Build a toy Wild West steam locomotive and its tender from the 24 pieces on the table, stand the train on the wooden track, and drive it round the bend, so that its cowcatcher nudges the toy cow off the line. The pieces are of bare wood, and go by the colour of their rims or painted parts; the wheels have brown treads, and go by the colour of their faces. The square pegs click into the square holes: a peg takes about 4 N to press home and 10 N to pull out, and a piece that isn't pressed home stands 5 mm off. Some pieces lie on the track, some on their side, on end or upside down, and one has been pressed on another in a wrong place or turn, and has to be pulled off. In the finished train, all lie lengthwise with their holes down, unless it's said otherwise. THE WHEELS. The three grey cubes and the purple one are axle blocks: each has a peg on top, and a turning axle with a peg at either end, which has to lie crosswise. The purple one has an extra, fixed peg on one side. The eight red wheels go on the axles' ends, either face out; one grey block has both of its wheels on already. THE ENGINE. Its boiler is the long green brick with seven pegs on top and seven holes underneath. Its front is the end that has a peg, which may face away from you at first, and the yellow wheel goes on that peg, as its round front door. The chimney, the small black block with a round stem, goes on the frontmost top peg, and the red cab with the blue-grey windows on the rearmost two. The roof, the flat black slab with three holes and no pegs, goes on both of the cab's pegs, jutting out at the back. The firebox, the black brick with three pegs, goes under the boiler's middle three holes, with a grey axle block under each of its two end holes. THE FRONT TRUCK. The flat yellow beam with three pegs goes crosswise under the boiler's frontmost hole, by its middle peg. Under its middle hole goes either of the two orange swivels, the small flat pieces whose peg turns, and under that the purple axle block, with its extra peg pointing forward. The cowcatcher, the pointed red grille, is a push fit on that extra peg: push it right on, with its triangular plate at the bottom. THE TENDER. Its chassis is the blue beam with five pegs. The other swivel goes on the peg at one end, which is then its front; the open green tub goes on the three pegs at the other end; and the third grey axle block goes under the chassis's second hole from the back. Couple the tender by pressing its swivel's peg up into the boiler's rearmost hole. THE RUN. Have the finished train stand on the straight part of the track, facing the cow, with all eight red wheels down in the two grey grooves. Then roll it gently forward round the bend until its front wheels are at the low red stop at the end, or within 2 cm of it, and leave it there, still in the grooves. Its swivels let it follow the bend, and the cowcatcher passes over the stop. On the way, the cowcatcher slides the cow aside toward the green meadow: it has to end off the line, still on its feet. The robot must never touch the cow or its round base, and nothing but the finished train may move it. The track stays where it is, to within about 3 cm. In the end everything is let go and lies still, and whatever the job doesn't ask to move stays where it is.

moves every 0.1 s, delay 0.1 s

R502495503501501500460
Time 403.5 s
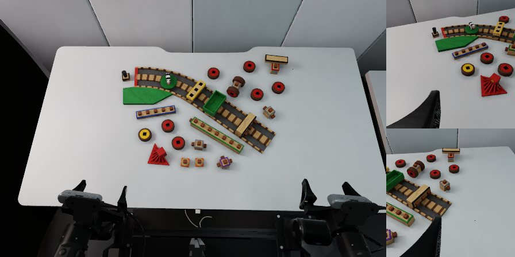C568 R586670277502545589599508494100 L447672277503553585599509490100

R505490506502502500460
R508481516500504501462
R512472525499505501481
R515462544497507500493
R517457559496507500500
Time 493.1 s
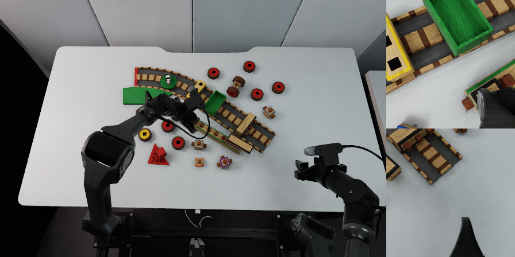C568 R590699299488583555599505514053 L504724345542587526550502413016

L501501502
L502502502
L504503501
L503502501
L503502502
L502502502
L502502501
L502502501
L502502501
L501502501
L501502500
L501502500
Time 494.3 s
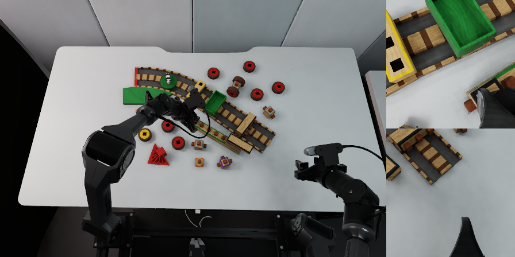C568 R590699299488583555599505514053 L504724346542587527550502414016

L501502499
L500502499
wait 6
L501501498
L502501497
L502501496
L502501496
L501501496
L501502495
L501502496
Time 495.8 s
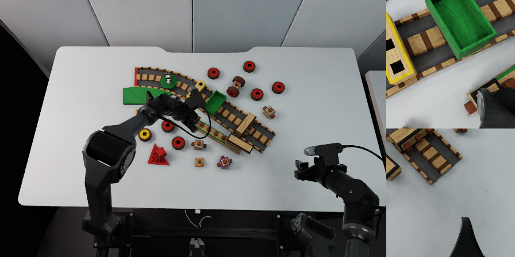C568 R590699299488583555599505514053 L505724346542586528551503414016

L502502496
L501502497
L501502498
L499502498
L498502498
L498502497
L497502496
L498502495
L498503494
L499503495
L499503497
L499503496
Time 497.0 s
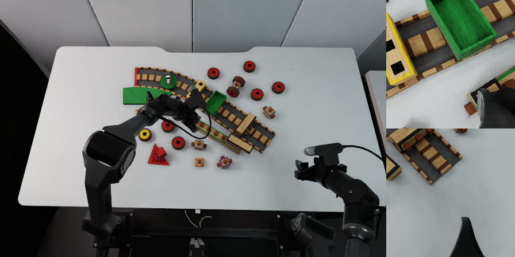C568 R590699299488583555599505514053 L505724346542586528551503414016

L499503496
L499503496
L499503496
L499503496
L499502497
L499502496
L499502497
L499502498
L499502498
L499502498
L499502498
L499502498
L499502498
L499502498
L499501499
hold
L500495500
L500489501501499500490
L500486501
L501482502
L502482503
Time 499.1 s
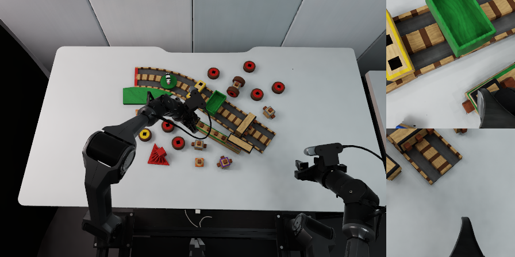C568 R590699299488583555599505514053 L504724345541588526551502414016

L504479507504500498490
L503479508504501497490
L502478508503501497490
L502480507503502498490
L503481507504503498490
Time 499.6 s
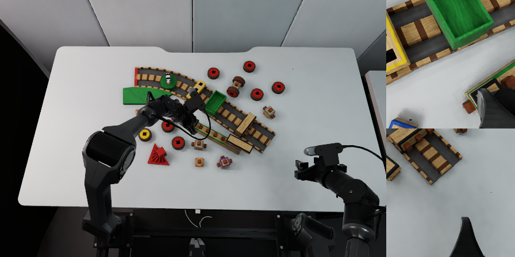C568 R590699299488583555599505514053 L503725343539589524551500414016

L504484509504502498490
L504487509504501497490
L503488509504501498490
L503488509504501498490
L503488509504501498490
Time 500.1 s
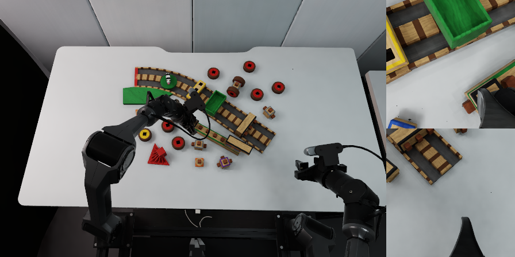C568 R590699299488583555599505514053 L503725343540589524550500414016

L503488509504501498490
L503488509504501498490
L503488509504500498490
L503488509504500498490
L503488509504500498490
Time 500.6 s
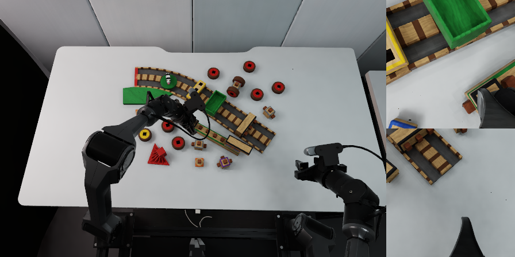C568 R590699299488583555599505514053 L503725343540589524550501413016

L503489508503500498490
L503489508503499498490
L502491506502499498490
L501493505
L501494503
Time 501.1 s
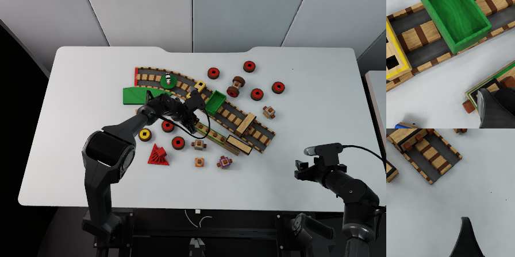C568 R590699299488583555599505514053 L504724344541588525549502413016

L501496502
L501497500
L501498500
hold
hold
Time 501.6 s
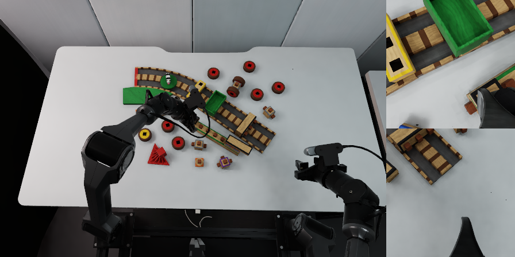C568 R590699299488583555599505514053 L504723345541587526549502413016

hold
L500499498
L499499497
L499500496
L498502495
L498504495
L498505495
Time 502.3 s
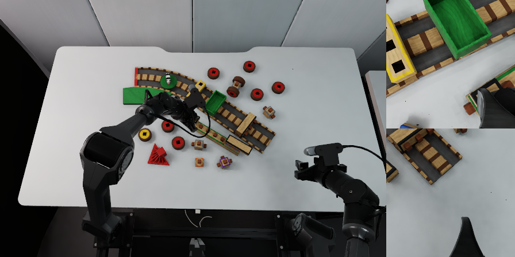C568 R590699299488583555599505514053 L504721345542587526550502413016

L498504496
L498504496
L498504497
L499502498
hold
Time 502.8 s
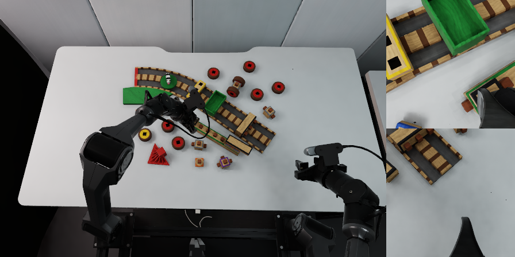C568 R590699299488583555599505514053 L504722344542587525549502413016

hold
hold
L499502500501500500490
L499503499
L499504500
L499503501
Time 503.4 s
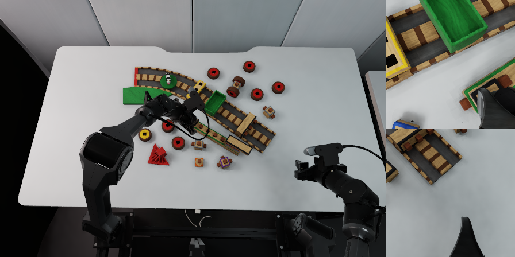C568 R590699299488583555599505514053 L503723343542587525549502413016

L499502502
L499502502
L500502502
L500503502
L499503502
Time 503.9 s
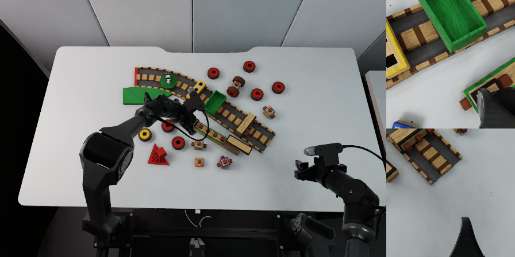C568 R590699299488583555599505514053 L503723343542587526549502413016

L499503502
L500504502
L500504503
L502505502501500500490
L503505502
